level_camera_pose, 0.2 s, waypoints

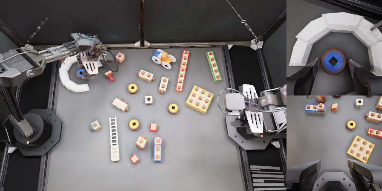R 287 691 155, -42 91 -1, -2 0 100, 50. L -300 898 417, -44 88 -17, -37 -1 93, 56. Camera 925, -1 95 31, 100 1 0
R572673289458591499498500600050 L425725354456588483463499593056

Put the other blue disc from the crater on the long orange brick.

R572673289458591499498500600051 L426727354454587482464500593056
